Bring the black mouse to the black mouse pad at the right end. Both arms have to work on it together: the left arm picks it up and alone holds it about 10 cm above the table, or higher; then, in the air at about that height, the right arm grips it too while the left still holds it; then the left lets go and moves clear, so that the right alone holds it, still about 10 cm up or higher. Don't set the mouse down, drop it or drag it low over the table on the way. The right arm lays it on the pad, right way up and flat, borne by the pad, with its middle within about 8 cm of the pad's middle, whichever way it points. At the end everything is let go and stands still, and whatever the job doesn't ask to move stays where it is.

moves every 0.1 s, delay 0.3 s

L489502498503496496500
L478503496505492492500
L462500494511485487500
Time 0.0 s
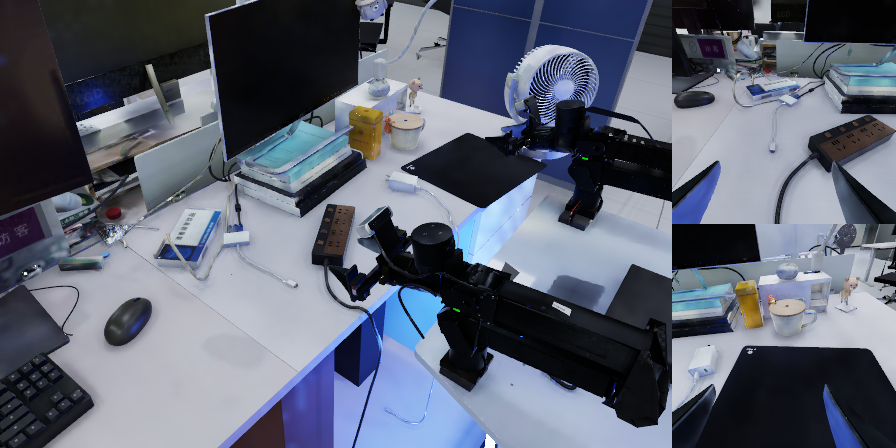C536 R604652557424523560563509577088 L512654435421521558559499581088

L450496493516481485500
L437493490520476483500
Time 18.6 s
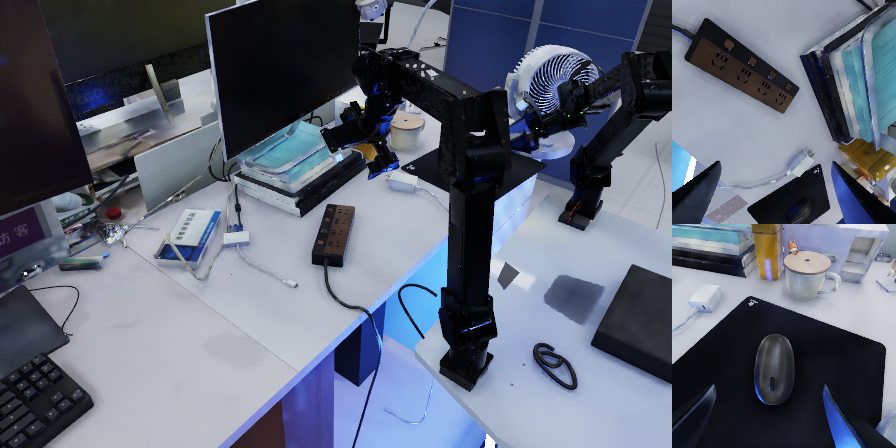C536 R613661568417550526531501595087 L520636491479592533460461583087

R498496499
R499497500
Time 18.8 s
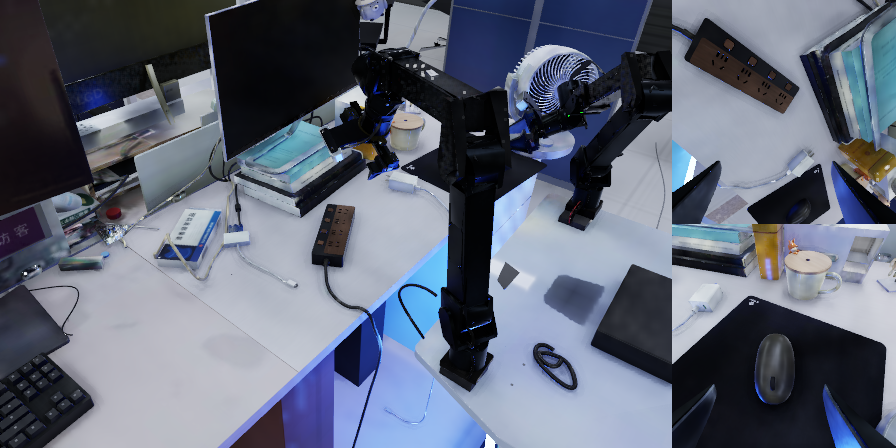C536 R613661568417549526530501595087 L520636491479592533460461583087

hold
hold
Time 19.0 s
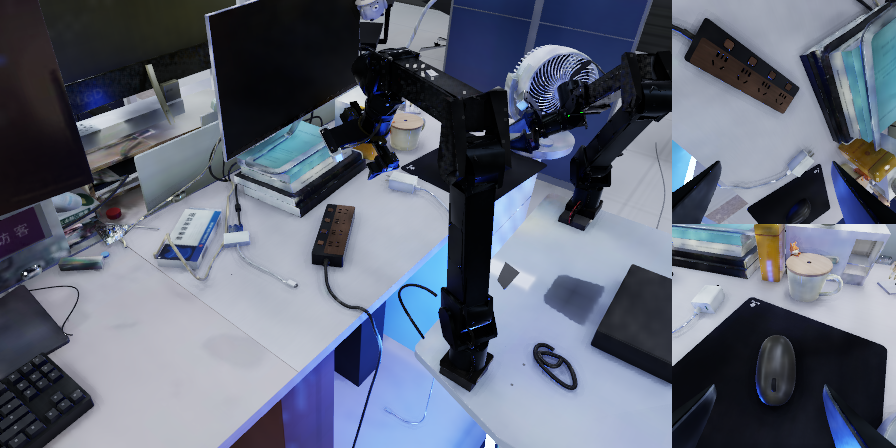C536 R613660568416548525530501595087 L520636491479592533460461583087

hold
hold
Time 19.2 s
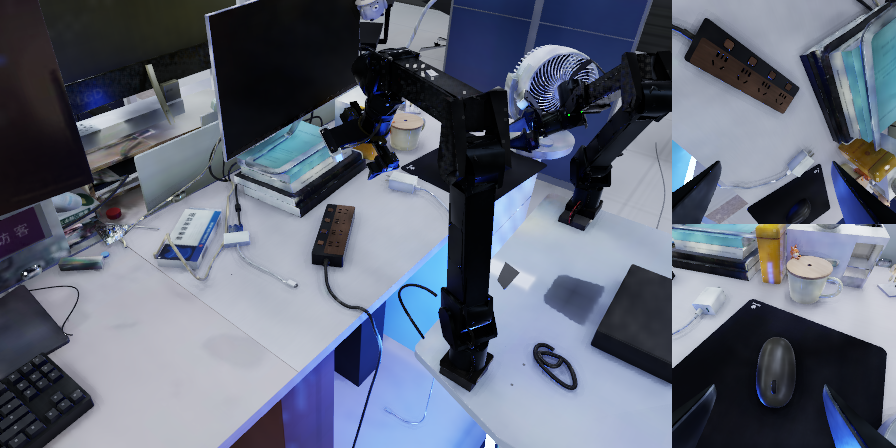C536 R612660568416548525529501596087 L520636491479592533460461583087

hold
hold
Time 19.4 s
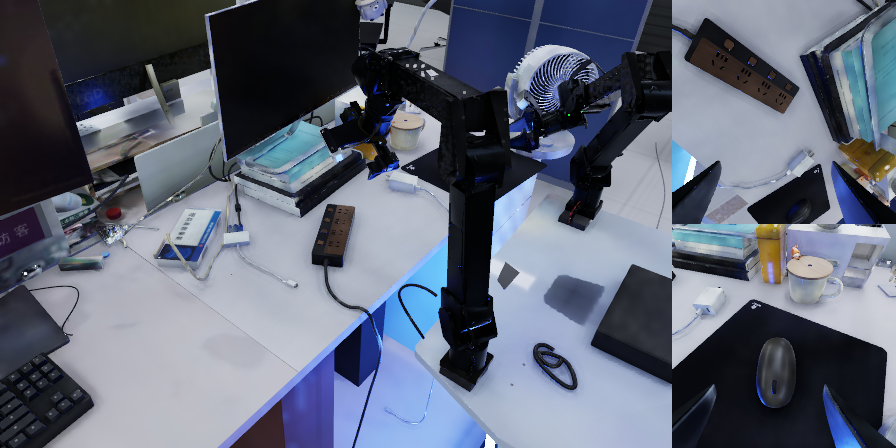C536 R612660568416548525529501596087 L520636491479592533460461583087

hold
hold
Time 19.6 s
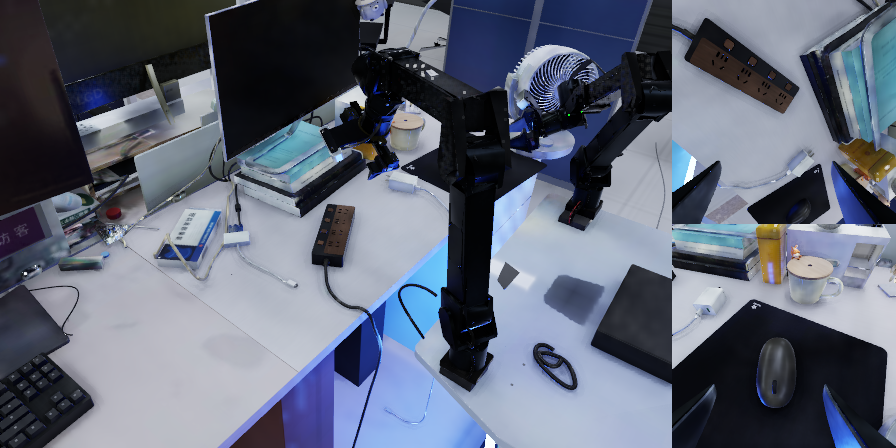C536 R612660567416548525529501596087 L520636491479592533460461583087

hold
hold
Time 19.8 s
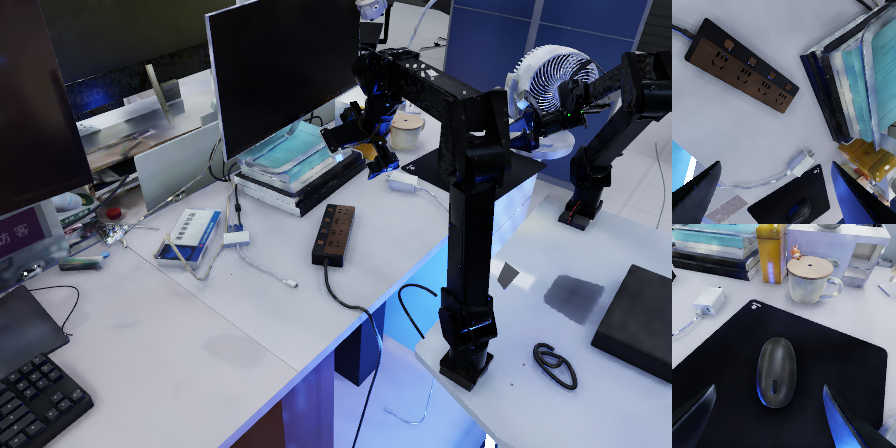C536 R612660567416548525529501596087 L520636491479592533460461583087

hold
hold
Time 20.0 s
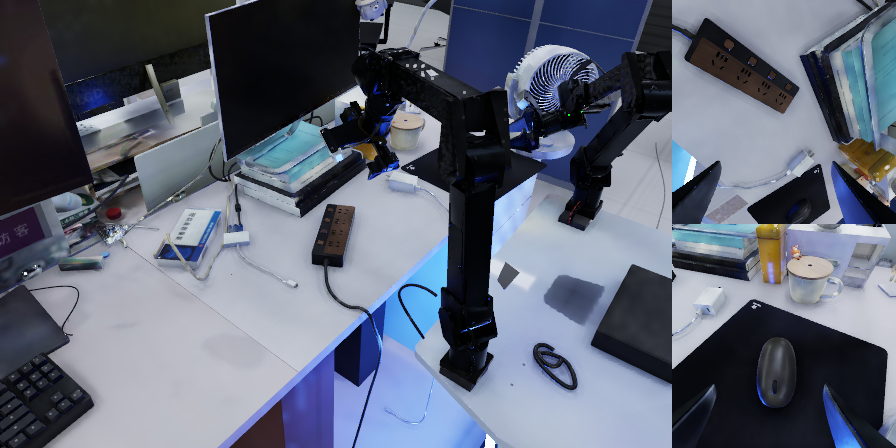C536 R612660567416548525529501596087 L520636491479592533460461583087

hold
hold
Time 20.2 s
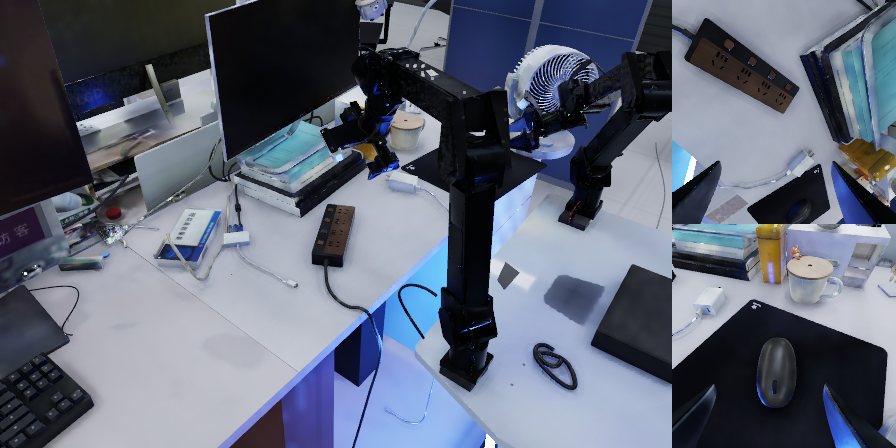C536 R612660567416548525529501596087 L520636491479592533460461583087

done
